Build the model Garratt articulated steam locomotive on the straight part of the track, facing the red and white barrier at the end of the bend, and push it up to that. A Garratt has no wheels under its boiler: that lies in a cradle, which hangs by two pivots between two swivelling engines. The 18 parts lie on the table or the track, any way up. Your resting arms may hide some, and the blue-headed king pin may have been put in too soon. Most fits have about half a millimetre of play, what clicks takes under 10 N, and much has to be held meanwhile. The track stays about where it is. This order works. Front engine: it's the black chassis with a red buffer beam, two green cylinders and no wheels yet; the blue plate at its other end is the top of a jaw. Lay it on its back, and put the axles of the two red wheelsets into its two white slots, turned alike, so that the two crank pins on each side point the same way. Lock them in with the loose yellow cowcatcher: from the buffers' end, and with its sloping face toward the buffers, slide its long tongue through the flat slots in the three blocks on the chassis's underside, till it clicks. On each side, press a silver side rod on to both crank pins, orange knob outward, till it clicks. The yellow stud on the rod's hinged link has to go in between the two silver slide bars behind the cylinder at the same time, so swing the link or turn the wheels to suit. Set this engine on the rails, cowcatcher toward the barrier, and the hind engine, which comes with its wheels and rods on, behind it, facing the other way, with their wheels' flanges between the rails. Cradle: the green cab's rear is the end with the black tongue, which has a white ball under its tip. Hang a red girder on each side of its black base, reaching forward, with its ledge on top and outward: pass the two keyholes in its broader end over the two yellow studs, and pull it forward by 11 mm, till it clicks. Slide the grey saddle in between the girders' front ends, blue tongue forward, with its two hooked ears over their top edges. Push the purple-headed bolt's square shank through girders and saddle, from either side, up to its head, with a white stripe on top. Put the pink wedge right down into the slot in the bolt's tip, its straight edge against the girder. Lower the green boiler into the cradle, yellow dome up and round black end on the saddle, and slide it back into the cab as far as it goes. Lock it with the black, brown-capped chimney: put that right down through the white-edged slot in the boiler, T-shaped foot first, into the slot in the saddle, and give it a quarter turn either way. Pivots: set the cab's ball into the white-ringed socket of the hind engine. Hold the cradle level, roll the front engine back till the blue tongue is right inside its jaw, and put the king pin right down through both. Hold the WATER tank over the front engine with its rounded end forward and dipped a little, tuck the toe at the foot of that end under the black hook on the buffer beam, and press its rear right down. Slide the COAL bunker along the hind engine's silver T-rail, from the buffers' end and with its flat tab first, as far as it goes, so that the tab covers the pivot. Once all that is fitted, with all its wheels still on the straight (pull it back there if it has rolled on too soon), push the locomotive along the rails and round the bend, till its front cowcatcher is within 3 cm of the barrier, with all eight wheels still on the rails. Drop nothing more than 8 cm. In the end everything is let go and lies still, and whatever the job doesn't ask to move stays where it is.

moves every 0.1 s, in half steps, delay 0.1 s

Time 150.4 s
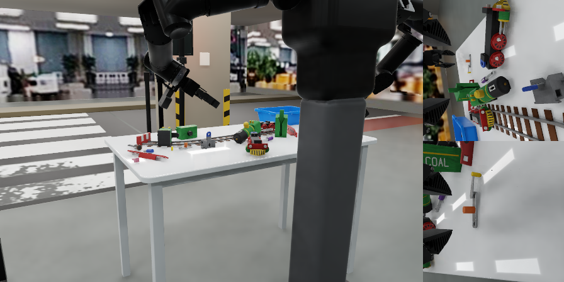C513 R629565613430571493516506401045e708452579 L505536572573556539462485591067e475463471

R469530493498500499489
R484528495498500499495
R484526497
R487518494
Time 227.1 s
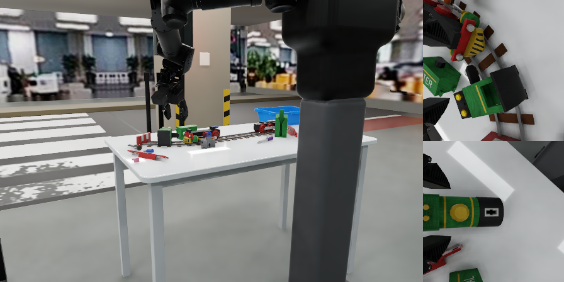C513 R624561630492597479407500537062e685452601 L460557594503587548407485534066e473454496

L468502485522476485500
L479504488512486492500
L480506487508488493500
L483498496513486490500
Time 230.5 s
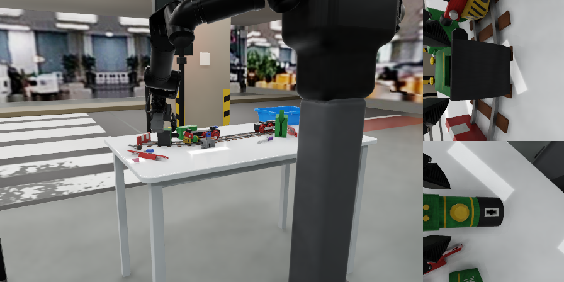C513 R624561630491597479407500537062e685452601 L448569600500571570400499501066e477468496

hold
L502500501500502500460
L502500501500502500460
L499500502500500500460
L500500500500500500460
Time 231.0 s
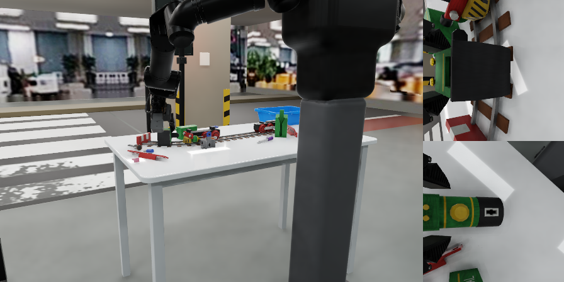C513 R624561630491597479407500537062e685452601 L449569600501571570400500502050e477468496

L500500500500500500460
L500500500500500500460
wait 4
L500478500
L501456498
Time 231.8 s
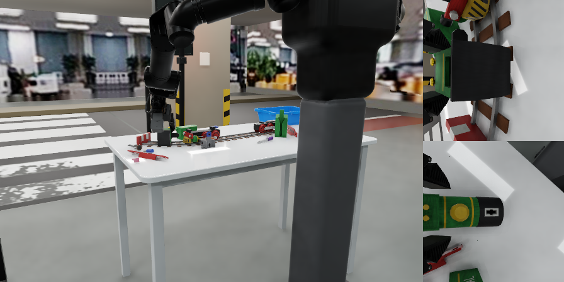C513 R624561630491597479407500537062e685452601 L449568600501572570400500502050e476467495

L497450495502492494490
L499460492503486487490
L500476477502476478490
L498480468501468473490
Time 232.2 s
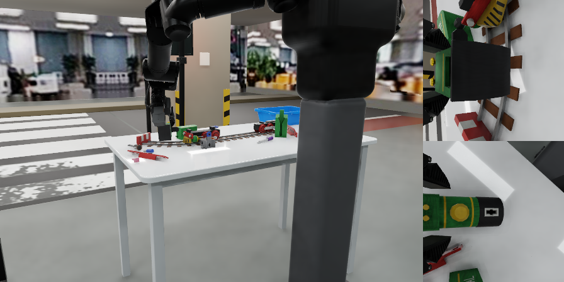C513 R624561630491597479407500537062e685452601 L449561597500571570400507493050e474463490

L498488460500468472490
L500494462503470471490
L500494464501472473490
L498496465500472474490
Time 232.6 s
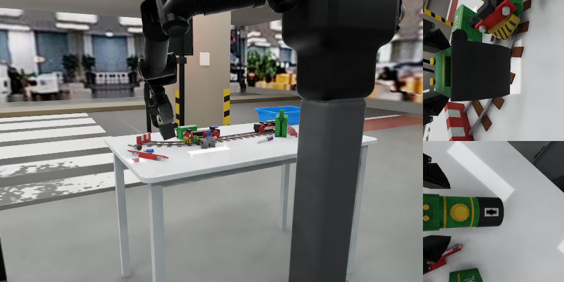C513 R624561630491597479407500537062e685452601 L448559589499571570409528470050e473461482

L501494470502472476490
L502496468502472476490
L507496469503472474490
L508494471503472474490
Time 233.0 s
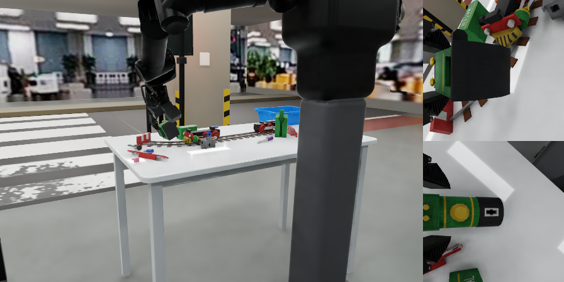C513 R624561630491597479407500537062e685452601 L449559582497571570426546451050e473460475

L514496473502472476490
L516496474502470476490
L522498476501470473490
L523498475501472473490
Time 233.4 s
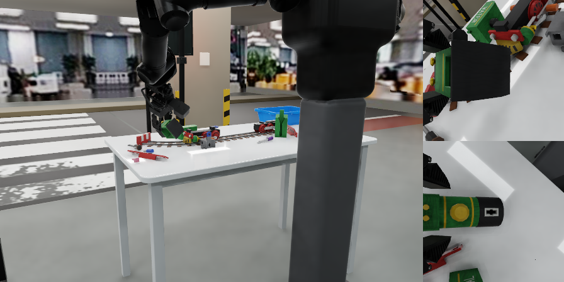C513 R624561630491597479407500537062e685452601 L451558576495571570446557438050e474458470

L526498477503472474490
L526498477503472474490
L529500480503472474490
L527500478503472474490
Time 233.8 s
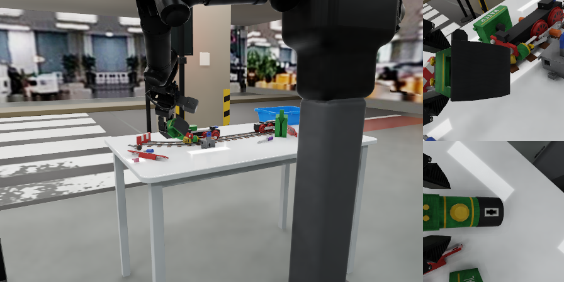C513 R624561630491597479407500537062e685452601 L456558572494571570473566430050e475457464

L529500477503472474490
L527500476503472474490
L529500477503472474490
L529500477503472474490
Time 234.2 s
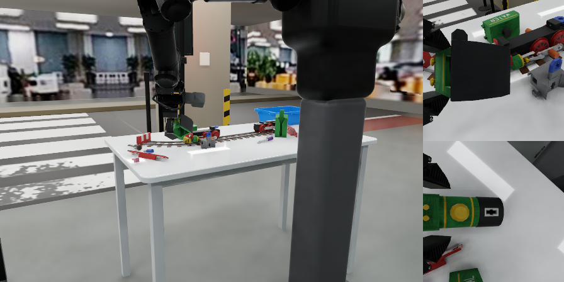C513 R624561630491597479407500537062e685452601 L462558567492571570506570429050e475454460

L529500477503472474490
L529500477503472474490
L529500477503472474490
L529500477504472475490
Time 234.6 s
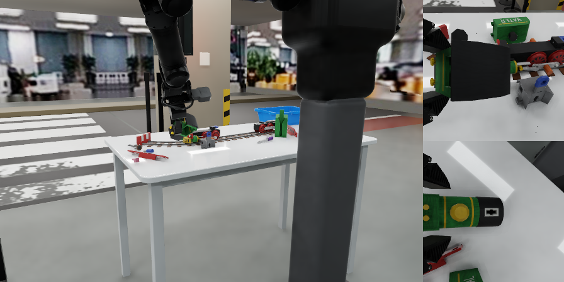C513 R624561630491597479407500537062e685452601 L466558563491571570531569434050e476453457

L527500478504472475490
L529500477503472474490
L532498477504470473490
L533500475505468471490
